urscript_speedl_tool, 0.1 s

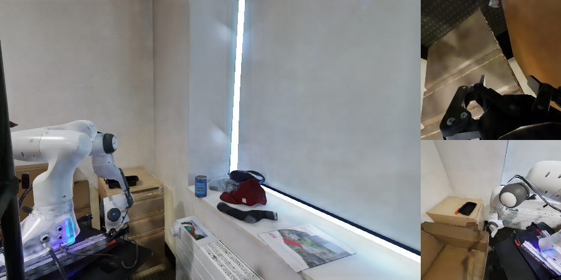R -616 793 1274, -33 71 62, -94 -31 -15, 86. Camera 540, 0 13 99, 100 -2 0

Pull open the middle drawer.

speedl(in_tool([0.016, -0.004, 0.023, 0.00, 0.00, 0.00]), a=5)
rq_move(0)
